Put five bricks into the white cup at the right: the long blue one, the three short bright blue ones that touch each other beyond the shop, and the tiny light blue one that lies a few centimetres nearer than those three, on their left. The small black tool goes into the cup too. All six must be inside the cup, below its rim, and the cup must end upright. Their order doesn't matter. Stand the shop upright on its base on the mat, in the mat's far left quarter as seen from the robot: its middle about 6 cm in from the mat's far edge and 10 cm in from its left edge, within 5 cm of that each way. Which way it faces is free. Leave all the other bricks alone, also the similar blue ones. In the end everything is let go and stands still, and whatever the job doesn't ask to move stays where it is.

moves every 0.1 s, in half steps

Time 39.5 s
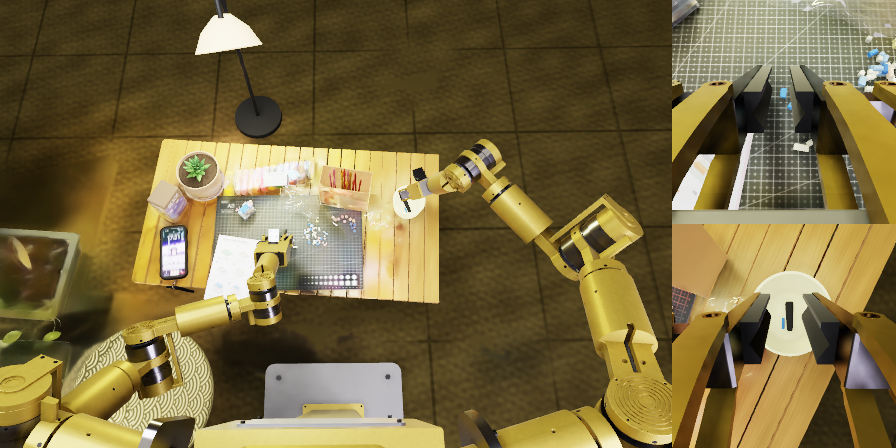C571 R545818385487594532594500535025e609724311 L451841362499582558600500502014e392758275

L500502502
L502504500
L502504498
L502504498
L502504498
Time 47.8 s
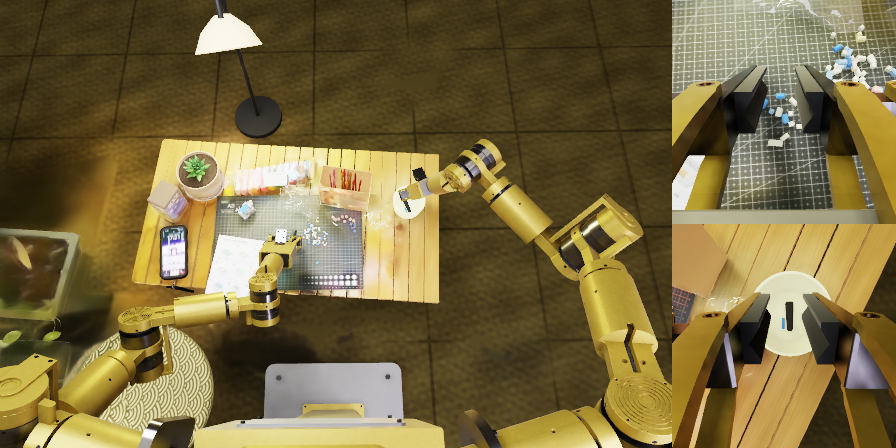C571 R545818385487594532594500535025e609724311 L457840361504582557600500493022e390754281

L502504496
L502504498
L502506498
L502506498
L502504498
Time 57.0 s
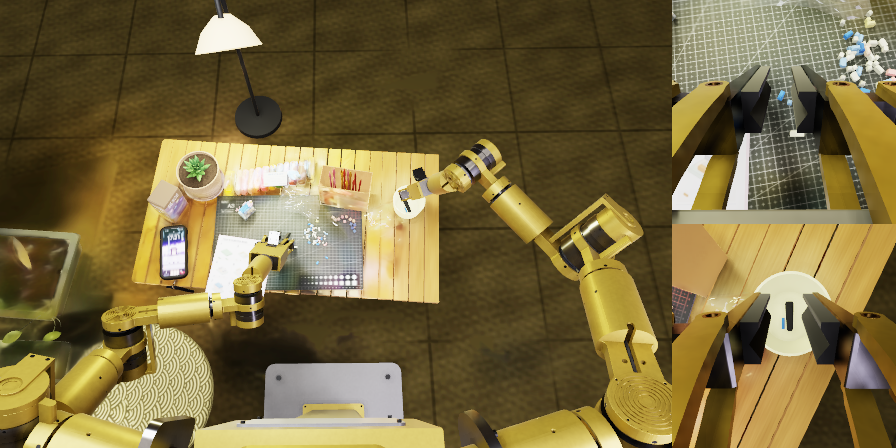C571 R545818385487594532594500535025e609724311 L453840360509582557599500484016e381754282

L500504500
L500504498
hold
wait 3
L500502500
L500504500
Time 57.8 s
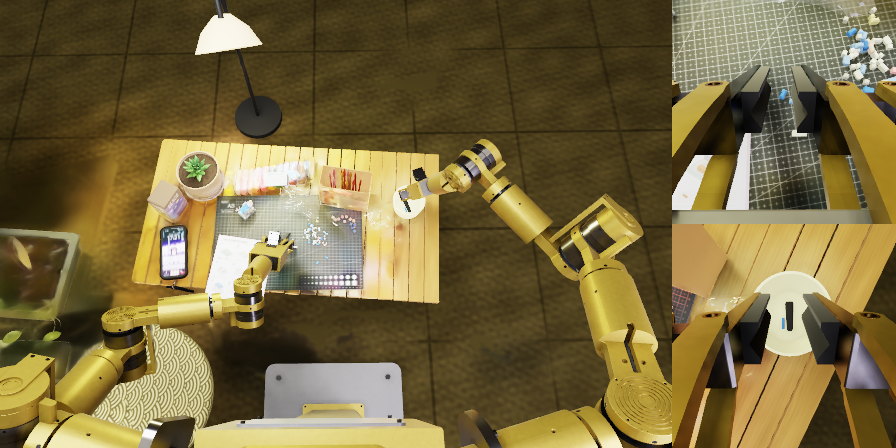C571 R545818385487594532594500535025e609724311 L453841360509582557599500484016e381755282

L500504500
L500506500
L500506500
L500506498
L500504498
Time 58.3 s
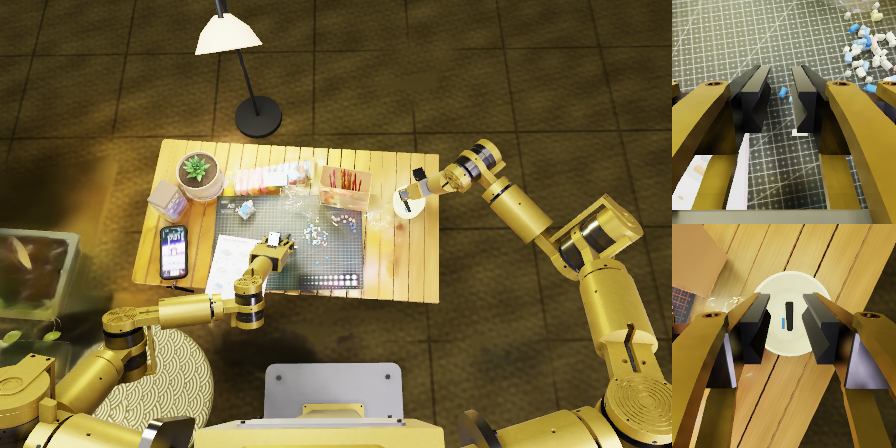C571 R545818385487594532594500535025e609724311 L453842360509582557599500484017e382755281

L500504498
hold
hold
hold
hold
L502500500500500500483
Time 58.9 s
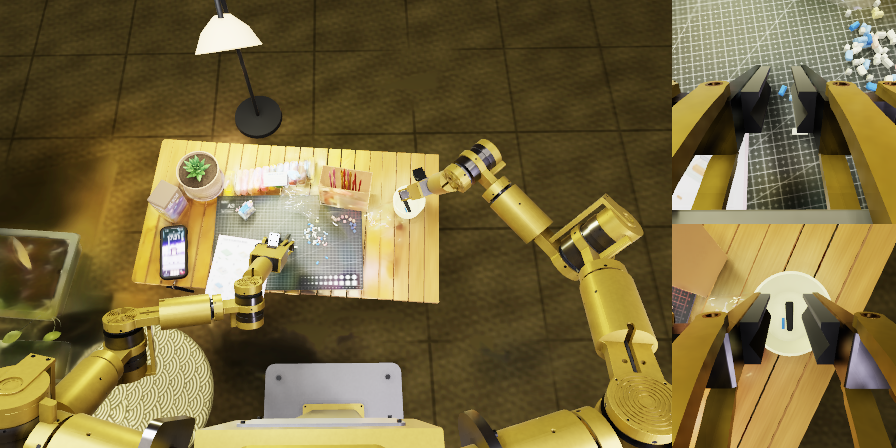C571 R545818385487594532594500535025e609724311 L453843360509582557599500484012e382755281

L502500500500500500483
L500500500500500500492
hold
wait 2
L500488500
L500476500
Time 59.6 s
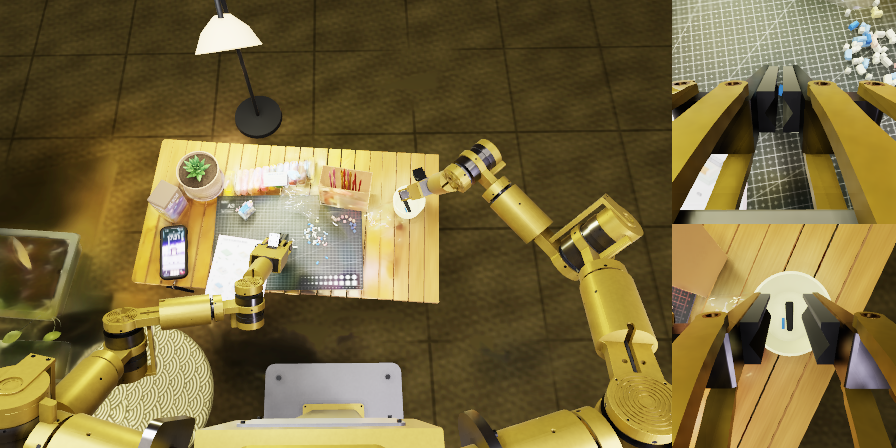C571 R545818385487594532594500535025e609724311 L453842359509582557599500484004e382755281

L500472502
L500480502
L500490502
hold
hold
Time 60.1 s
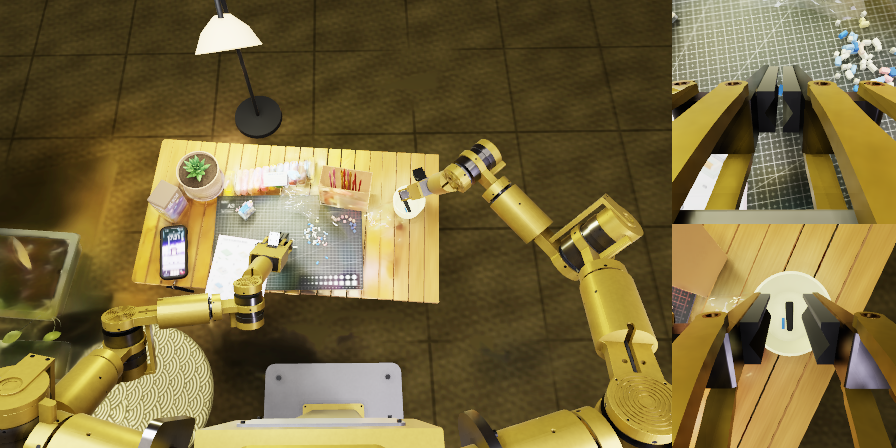C571 R545818385487594532594500535025e609724311 L454839359509582557599500484004e383754282

hold
L557504485498516500497e520492509
L671510447498552498497e565474524
L741504419500574498497e594460531
L680496436504556500497e581462524
L581490476504524500497e540480510
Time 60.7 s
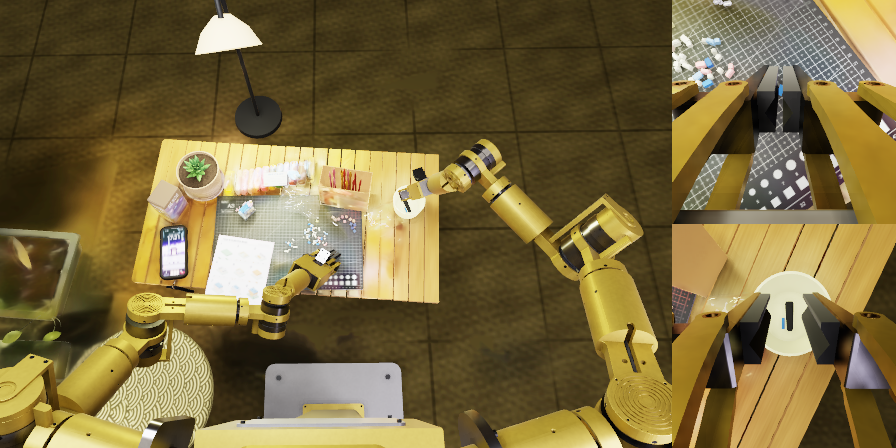C571 R545818385487594532594500535025e609724311 L493840345533582547583499445003e396748287

L516494499
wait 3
L500502498
L500504498
L502506500
L500506500
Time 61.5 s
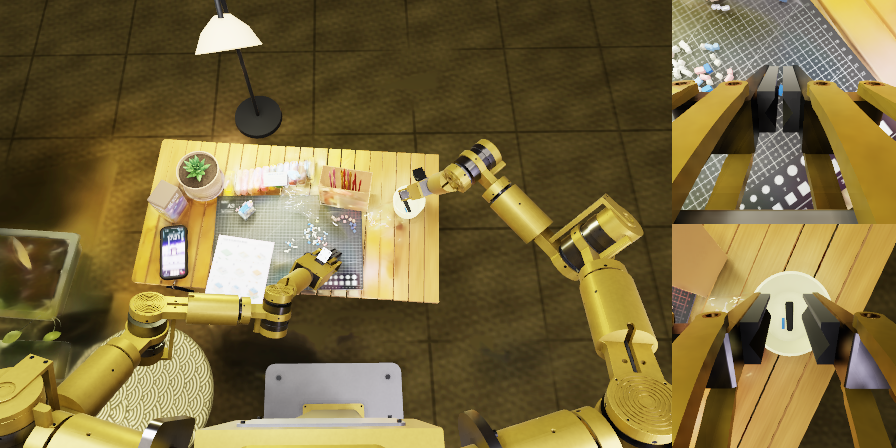C571 R545818385487594532594500535025e609724311 L493840346532582548583500444003e397748287

L500506498
L502504498
L502504498
L502506498
L500506498
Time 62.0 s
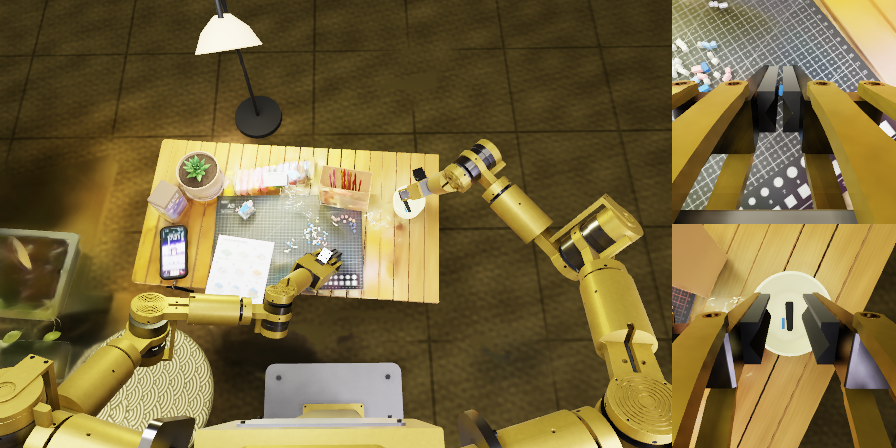C571 R545818385487594532594500535025e609724311 L493841346532582548583500444003e398748287

L500506498
L500506498
L500504498
hold
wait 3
L500488500500500500540
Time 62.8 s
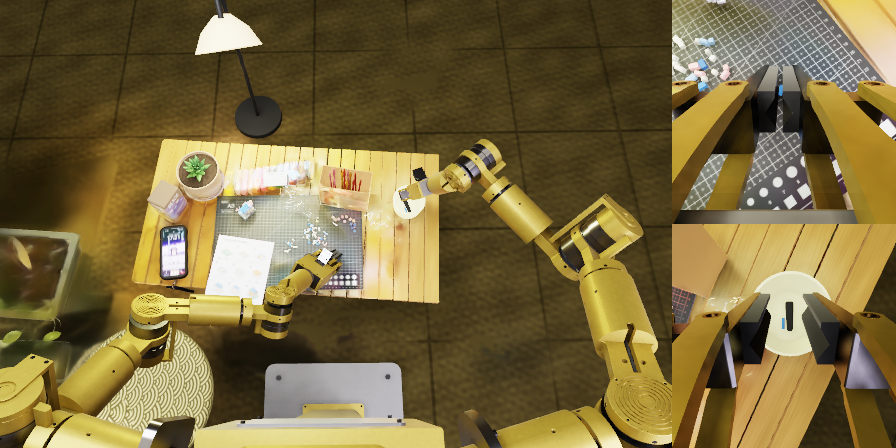C571 R545818385487594532594500535025e609724311 L493842345532582548583500444007e398748286

L500476498500500500540
L500472502500500500534
L502478504500500500515
L502490502
L500498502
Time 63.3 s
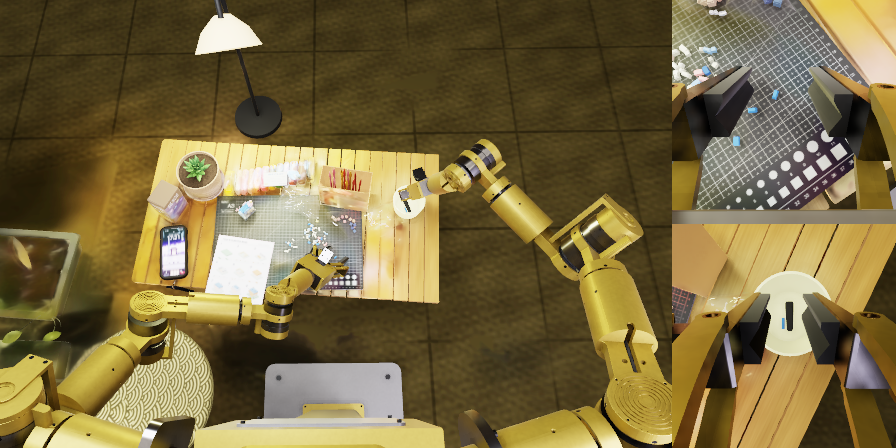C571 R545818385487594532594500535025e609724311 L494838344532582547583500444044e397747288

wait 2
L490500505500494500500e496502500
L463504518498480500500e496502500
L432508532496464500500e496502500
L404510543498450502500e498502500
L388506542500442502500e500500500
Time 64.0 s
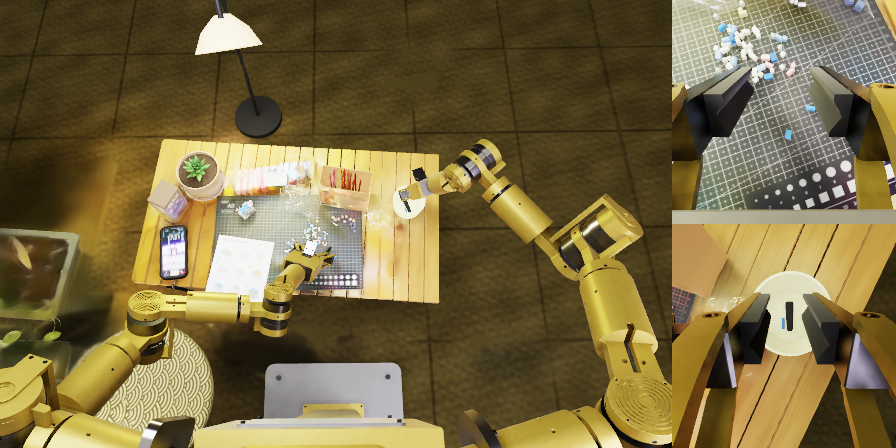C571 R545818385487594532594500535025e609724311 L477839352516583553596499473044e397747288

L388502536500444502500e498502500
L398498529502448500500e498502498
L417494522504458500500e498502498
L451496511504476500500e498500500
L484498503502490500500e500500500
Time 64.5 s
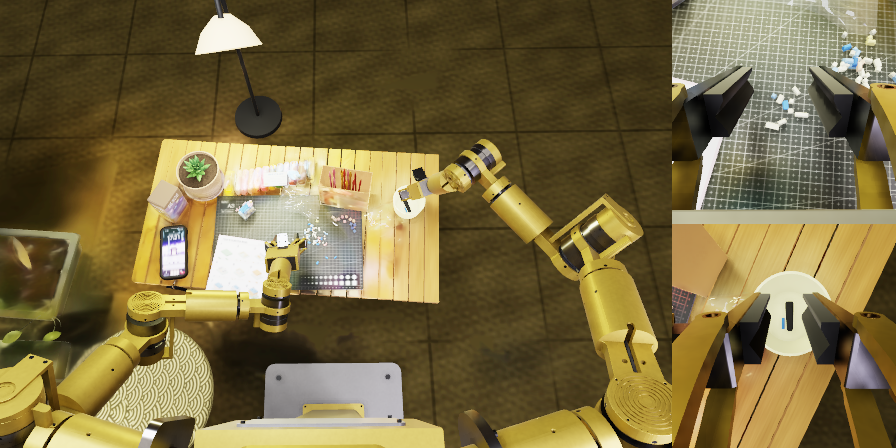C571 R545818385487594532594500535025e609724311 L456838358495582557599499510044e396747288

hold
hold
hold
hold
L498502502500498500466
L498504504500496500466
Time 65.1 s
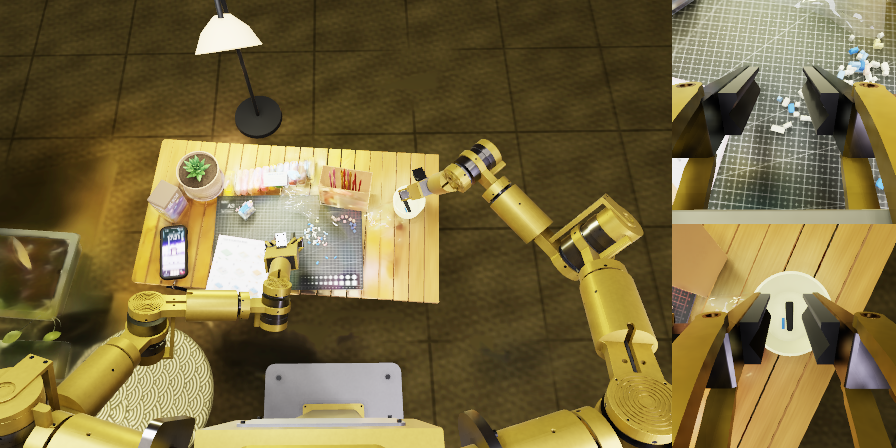C571 R545818385487594532594500535025e609724311 L454839359493582557599500512024e397747287

L500504504500496500477
L502502502
L502502502500498498500
L500504504500496498500
L498504504
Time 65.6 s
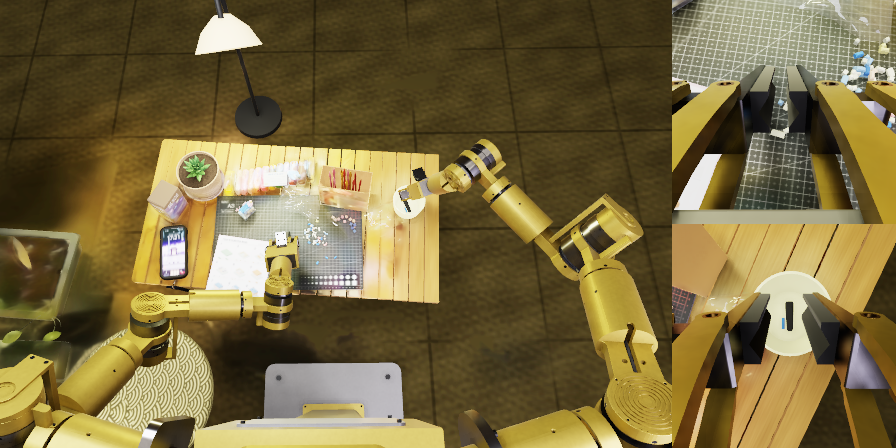C571 R545818385487594532594500535025e609724311 L454840360492582557599500514009e398747287

L500502502500496500500
L500504502
L502502502500496500500
L500502504
L502504502500496500500
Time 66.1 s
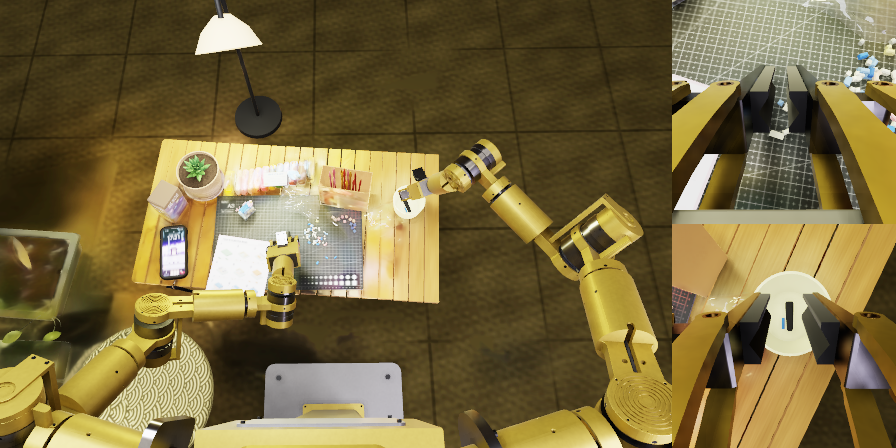C571 R545818385487594532594500535025e609724311 L454841360490582557598500518009e400747286

hold
hold
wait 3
L498500498
L498502496
L496502496
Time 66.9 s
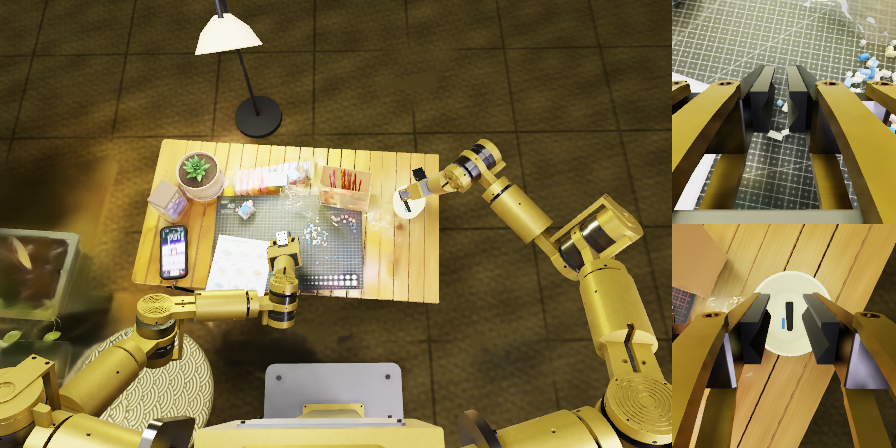C571 R545818385487594532594500535025e609724311 L454841360489582557598500519009e401747286

L496502496
L496502496
L496502494
L498502496
L500504498
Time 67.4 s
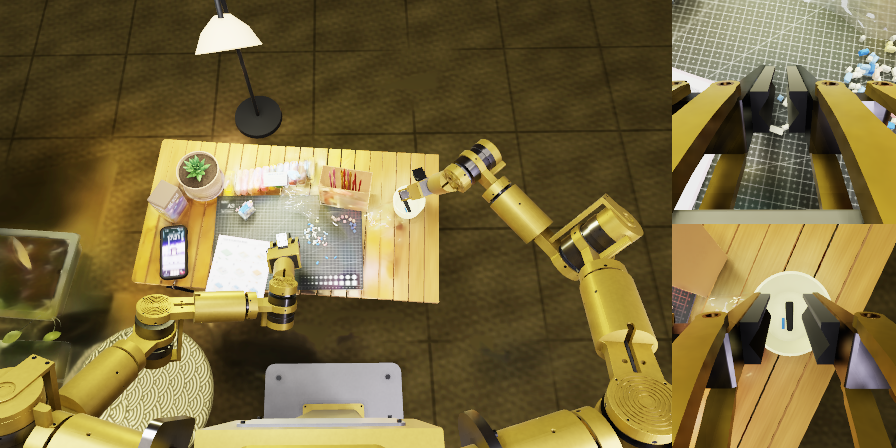C571 R545818385487594532594500535025e609724311 L454841359490582557598499519009e401747286

L502504498
L502504496
L500504498
L502504498
L502504498
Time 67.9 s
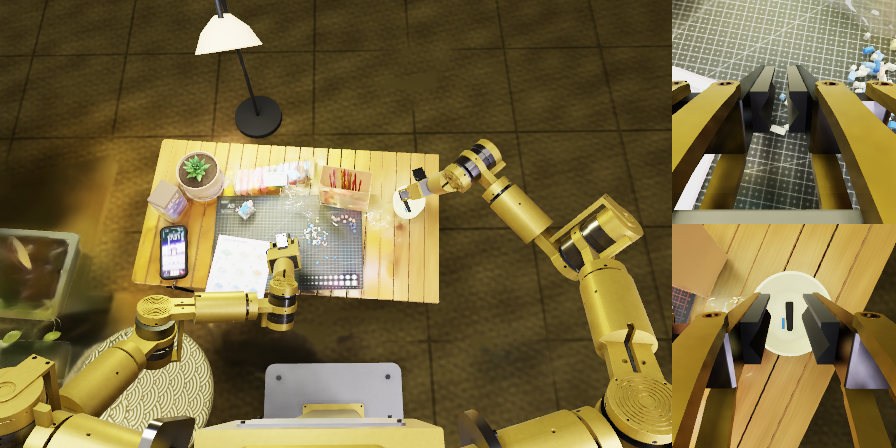C571 R545818385487594532594500535025e609724311 L454842359489582557598500519009e401747286

L502504498
Le504492506
Le502492508
L498498504
hold
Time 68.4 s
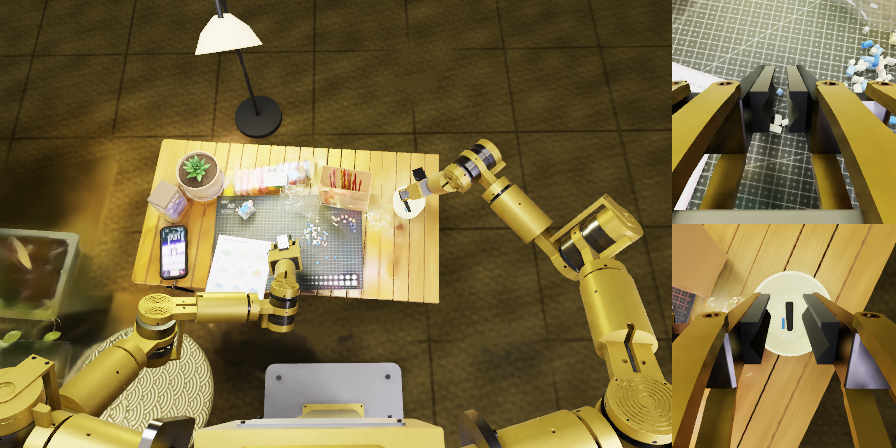C571 R545818385487594532594500535025e609724311 L454843358489582557598500519009e402747286

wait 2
L498502498
L496500498
L496500496
L498500498
L498502498
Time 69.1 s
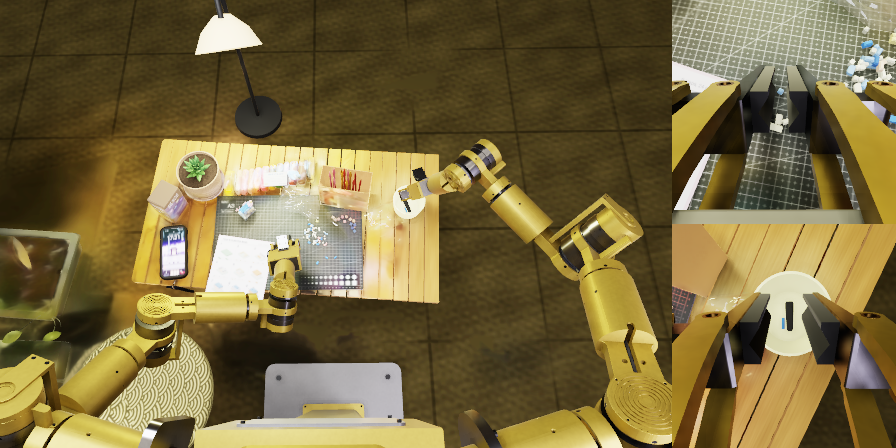C571 R545818385487594532594500535025e609724311 L454843358490582557598499519009e401747286

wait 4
L500500500500500500490
L500500500500500500490
hold
hold
hold
L500488500
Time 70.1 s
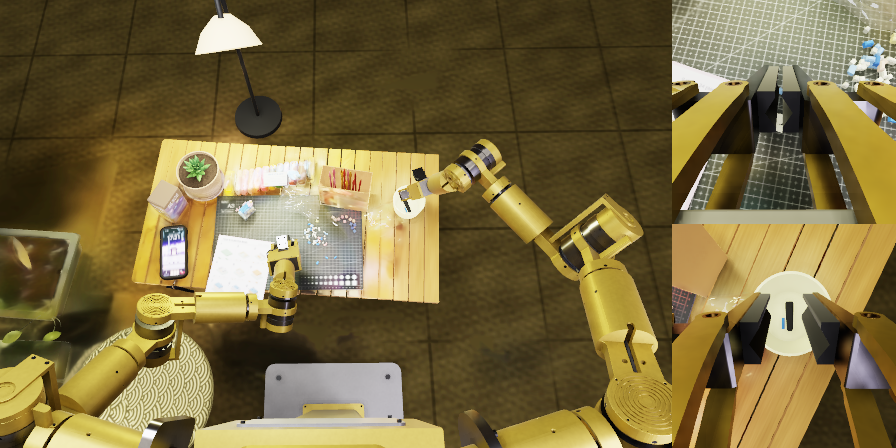C571 R545818385487594532594500535025e609724311 L454843357489582557598500519003e401747286

L500476500
L502470502
L502478502
L502490502
hold
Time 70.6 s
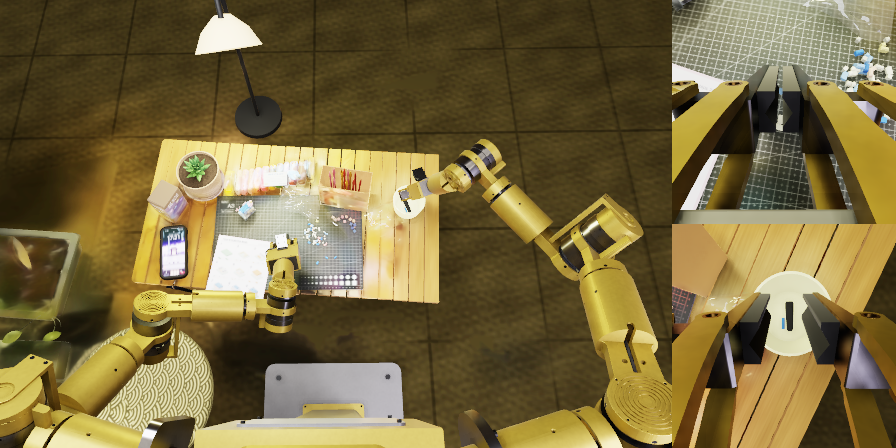C571 R545818385487594532594500535025e609724311 L454838357490582557598500519003e400746288

hold
hold
L520500501500508500497e506496502
L568504500498528500497e512486509
L618504494498550498497e521476515
L645502486500562498497e523470519
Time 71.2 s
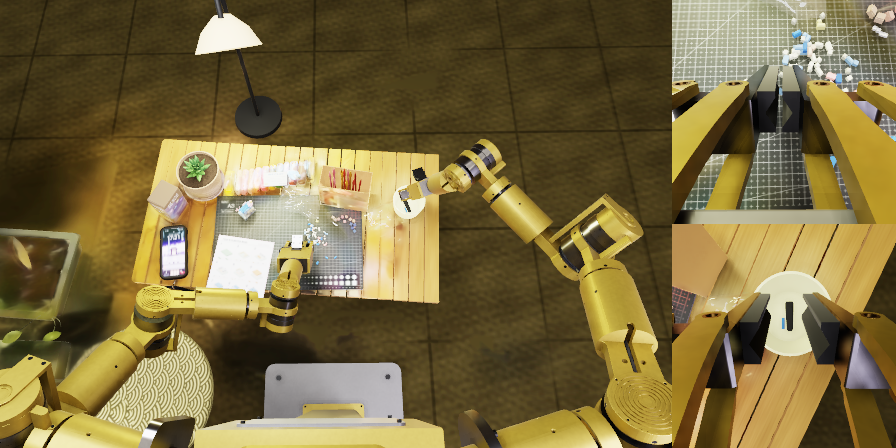C571 R545818385487594532594500535025e609724311 L472840356506583556600499492001e402743290

L637502477502564500497e525468519
L611500476504554502500e521472515
L567498484504534500500e514482509
L526496493502514500500e504492504
hold
